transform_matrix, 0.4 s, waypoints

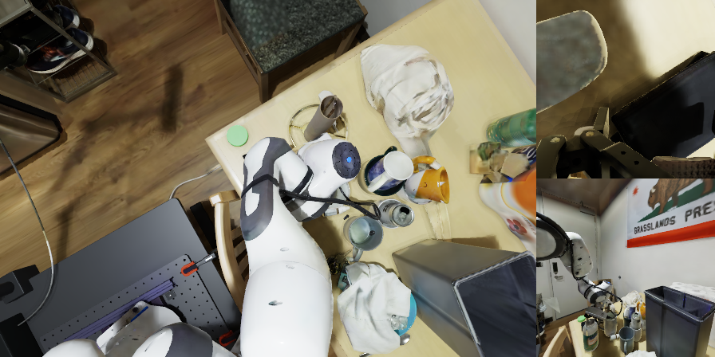R 485 222 18, -30 22 -93, -70 61 37, 85. Camera 431 164 938, 2 4 -100, 86 -51 0
matrix: -0.648 -0.702 -0.297 0.485 -0.761 0.610 0.220 0.222 0.026 0.368 -0.929 0.018; gripper: 0.085

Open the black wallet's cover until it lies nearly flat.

matrix: -0.553 -0.756 -0.351 0.448 -0.833 0.514 0.206 0.233 0.025 0.406 -0.914 0.067; gripper: 0.084
